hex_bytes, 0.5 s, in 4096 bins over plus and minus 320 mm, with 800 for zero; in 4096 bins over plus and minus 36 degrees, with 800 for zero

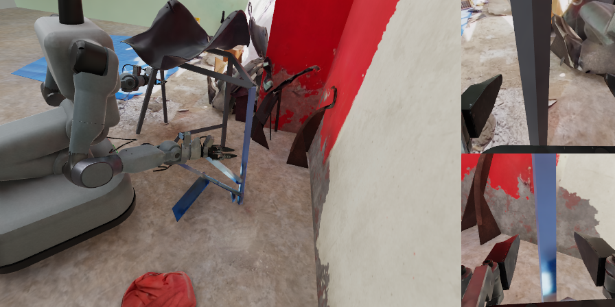R 77 700 900, 98 10 18, 19 -17 -97, 54. L -412 657 1595, 45 26 86, 89 0 -46, 93. Camera 1014, 6 62 79, 100 -9 0

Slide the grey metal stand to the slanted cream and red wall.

7FD8068A88037FD80687580080A8A080080080017C
